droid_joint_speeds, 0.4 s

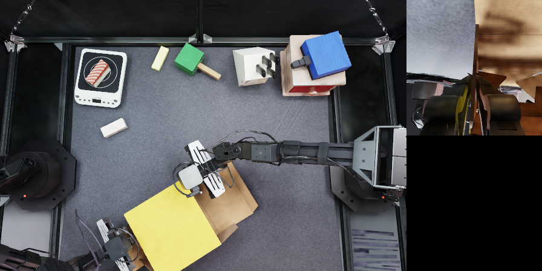R joints -8 18 20 76 25 -103, -16 55 67, -33 67 -67, -88 -48 -4, 3. L joints -55 12 44 69 56 -137, -142 165 35, 40 -66 -63, 86 51 0, 0. Camera -3 -1 857, 14 0 -99, 0 -100 0

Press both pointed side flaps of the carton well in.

[-0.01, -0.01, 0.00, -0.01, 0.01, 0.01, 1.00, 0.02, 0.00, 0.00, 0.02, -0.01, 0.00, 1.00]
